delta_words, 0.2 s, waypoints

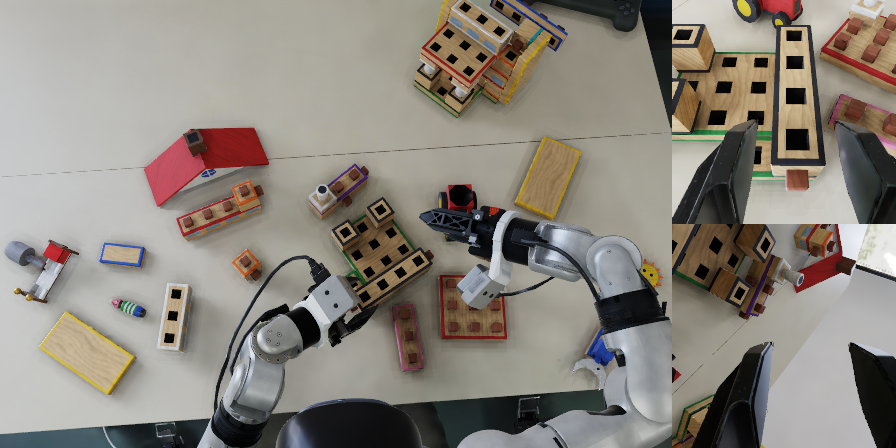R 129 774 258, -78 51 37, -56 -83 -3, 44. L 37 886 185, 72 49 49, 56 0 -83, 43. Camera 950, 0 95 31, 100 0 0

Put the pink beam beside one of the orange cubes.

R right 3 down 1 near 5 tipnear 1 ccw 1 tipright 2 open 1 L left 11 up 7 near 3 tipaway 0 open 1
